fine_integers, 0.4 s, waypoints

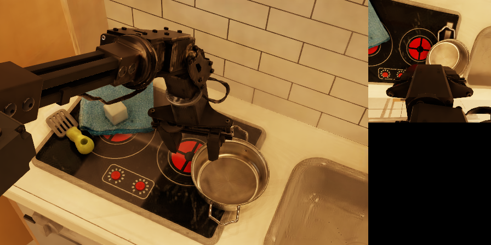R 297 -46 71, 4 -14 -99, 19 -97 15, 43. Camera 3 -187 553, 53 28 -80, 47 -88 0
29732,-4626,7095,29784,2963,381,4267

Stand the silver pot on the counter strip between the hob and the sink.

29646,-4891,2771,29731,3007,422,4242
